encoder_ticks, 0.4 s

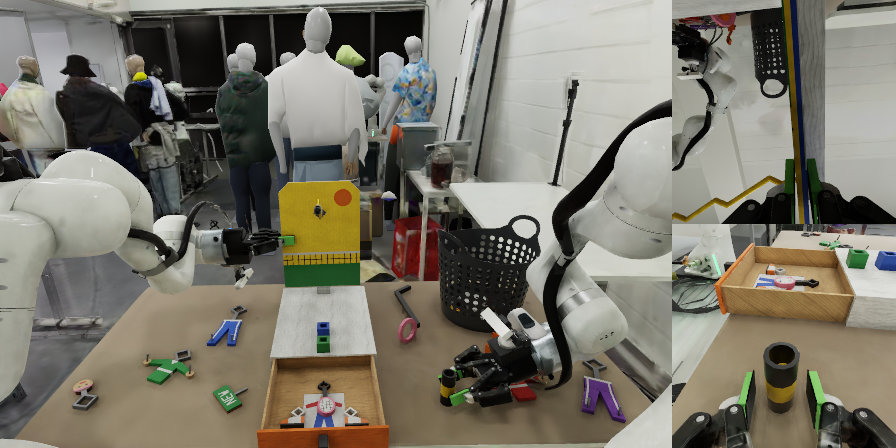R joints 3 4 -9 -152 70 103 -156, 339 -220 31, -15 93 -34, 99 16 0, 50. L joints -4 30 1 -98 -96 93 -50, 669 122 220, 3 -100 3, 100 3 0, 9. Camera -309 -14 611, 94 1 -34, 1 -100 -2
2087,2090,1940,320,2839,3215,273,50,2003,2394,2057,935,956,3108,1476,9

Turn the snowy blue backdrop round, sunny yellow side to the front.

2087,2090,1940,320,2839,3215,273,10,2006,2395,2055,935,953,3103,1483,30
